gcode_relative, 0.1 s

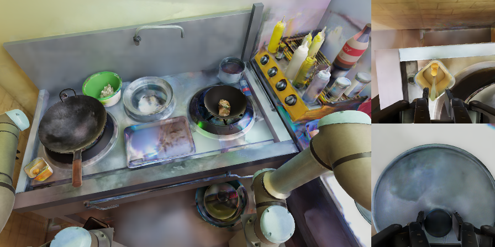R 53 -910 130, 0 0 -100, 88 48 0, 45. L 380 686 222, 0 0 -100, 100 3 0, 26. Camera -121 -46 1085, 56 -3 -83, -9 -100 -2

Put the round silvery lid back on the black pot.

T1 G91 G1 X0.2 Y0.2 Z0.7 A0.0 B0.0 C0.0 S36.4
T2 G91 G1 X0.0 Y0.0 Z0.0 A0.0 B0.0 C0.0 S25.7
